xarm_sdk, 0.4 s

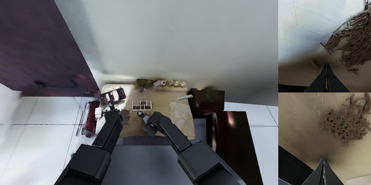R 391 -51 12, 0 1 -100, 77 -64 0, 1. L 411 145 12, 1 -1 -100, 35 -93 1, 0. Base. Camera 220 23 744, 49 0 -87, 1 -100 0
right.set_servo_cartesian([390.9, -51.4, 12.1, -179.9, -0.4, 50.0])
right.set_gripper_position(5)
left.set_servo_cartesian([411.5, 145.1, 12.5, 179.6, -0.2, 20.8])
left.set_gripper_position(4)
base.move(0.0, 0.0, 0.0)

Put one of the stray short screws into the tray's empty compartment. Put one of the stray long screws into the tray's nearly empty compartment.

right.set_servo_cartesian([384.5, -52.5, 25.0, -179.5, 2.3, 50.6])
right.set_gripper_position(0)
left.set_servo_cartesian([403.6, 146.1, 28.6, 180.0, 1.6, 20.9])
left.set_gripper_position(0)
